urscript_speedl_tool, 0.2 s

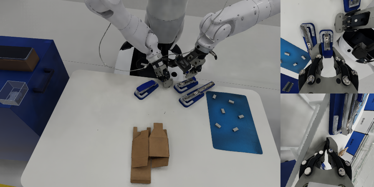R 165 721 578, 46 62 -63, 36 -78 -51, 0. L 243 636 581, -25 96 -15, -51 0 86, 26. Camera 729, 2 81 59, 100 -3 0

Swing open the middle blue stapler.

speedl(in_tool([0.000, 0.000, 0.000, 0.00, 0.00, 0.00]), a=5) # right
rq_move(255) # right
speedl(in_tool([-0.068, 0.003, 0.054, 0.01, 0.06, 0.02]), a=5) # left
rq_move(214) # left
